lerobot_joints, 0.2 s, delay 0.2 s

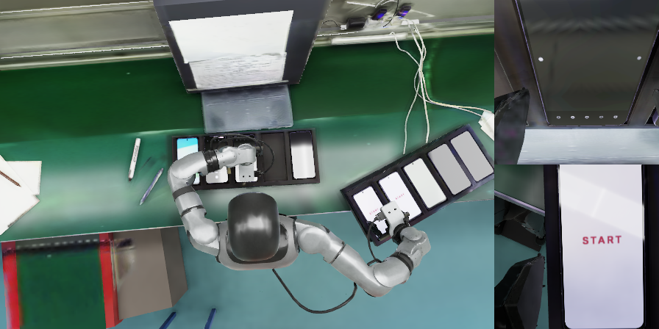R joints 73 -61 -37 12 45 -13 59, 26 -401 91, 43 20 -88, 42 -91 0, 79. L joints -84 36 -85 -4 30 -11 -72, 273 15 44, 24 0 -97, 2 100 0, 80. Camera 40 26 1257, 15 -1 -99, -7 -100 0
{"right_j1.pos": 72.9, "right_j2.pos": -61.3, "right_j3.pos": -36.8, "right_j4.pos": 12.1, "right_j5.pos": 45.3, "right_j6.pos": -13.2, "right_j7.pos": 59.4, "right_grip.pos": 99, "left_j1.pos": -84.3, "left_j2.pos": 36.2, "left_j3.pos": -85.2, "left_j4.pos": -4.4, "left_j5.pos": 30.5, "left_j6.pos": -10.9, "left_j7.pos": -72.5, "left_grip.pos": 100}

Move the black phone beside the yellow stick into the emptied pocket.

{"right_j1.pos": 72.9, "right_j2.pos": -61.3, "right_j3.pos": -36.8, "right_j4.pos": 12.1, "right_j5.pos": 45.3, "right_j6.pos": -13.2, "right_j7.pos": 59.4, "right_grip.pos": 100, "left_j1.pos": -82.6, "left_j2.pos": 35.1, "left_j3.pos": -86.8, "left_j4.pos": -2.2, "left_j5.pos": 32.6, "left_j6.pos": -11.2, "left_j7.pos": -70.3, "left_grip.pos": 100}
